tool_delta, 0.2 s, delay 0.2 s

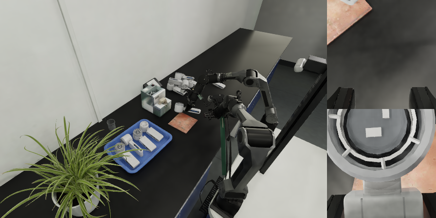R 151 746 881, -45 84 -30, 27 44 85, 44. L 282 678 737, -9 86 50, 98 -1 20, 40. Camera 842, 0 64 77, 100 0 0

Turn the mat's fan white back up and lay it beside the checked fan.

R491500475505499541456 L526484496506515464499
